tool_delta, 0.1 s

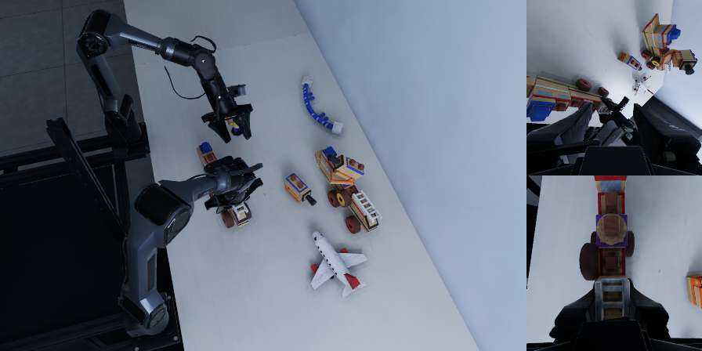R -89 1058 626, -14 96 24, 88 1 47, 31. L -72 930 758, 38 79 -48, 80 -54 -26, 69. Camera 1129, 0 83 56, 100 0 0

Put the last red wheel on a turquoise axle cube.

R502501491499499501487 L500500500500500500501
